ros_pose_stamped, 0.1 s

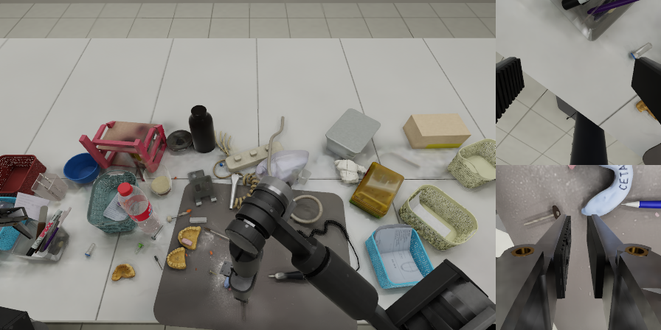R 386 -111 70, 0 -1 -100, 94 -34 0, 12. L 453 413 164, -8 2 -100, 64 -76 -7, 74. Camera 254 -114 771, 57 0 -82, 0 -100 0
right_pose: {position: {x: 0.3857, y: -0.1111, z: 0.0700}, orientation: {x: 0.819, y: 0.573, z: -0.004, w: 0.002}}
right_gripper: {position: 0.0118}
left_pose: {position: {x: 0.4527, y: 0.4130, z: 0.1643}, orientation: {x: -0.939, y: -0.343, z: 0.033, w: 0.024}}
left_gripper: {position: 0.0742}

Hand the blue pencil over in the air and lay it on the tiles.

right_pose: {position: {x: 0.4040, y: -0.1146, z: 0.0719}, orientation: {x: 0.903, y: 0.430, z: -0.004, w: 0.001}}
right_gripper: {position: 0.0187}
left_pose: {position: {x: 0.4527, y: 0.4130, z: 0.1643}, orientation: {x: -0.938, y: -0.343, z: 0.033, w: 0.025}}
